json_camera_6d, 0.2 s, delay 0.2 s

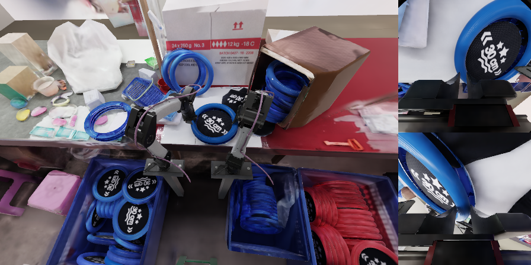R 229 -54 996, -42 33 84, 86 44 25, 35. L -37 -65 966, 19 20 96, 95 -29 -13, 17. Camera 866, -4 -53 -85
{"right": {"position": [0.229, -0.054, 0.996], "rotation": [0.287, -0.833, 0.473, 0.861, 0.440, 0.253], "gripper": 0.035}, "left": {"position": [-0.037, -0.065, 0.966], "rotation": [-0.254, -0.934, 0.250, 0.948, -0.292, -0.129], "gripper": 0.017}}

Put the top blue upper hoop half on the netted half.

{"right": {"position": [0.229, -0.043, 0.996], "rotation": [0.314, -0.809, 0.496, 0.846, 0.476, 0.240], "gripper": 0.000}, "left": {"position": [-0.037, -0.065, 0.967], "rotation": [-0.256, -0.934, 0.249, 0.947, -0.294, -0.128], "gripper": 0.016}}
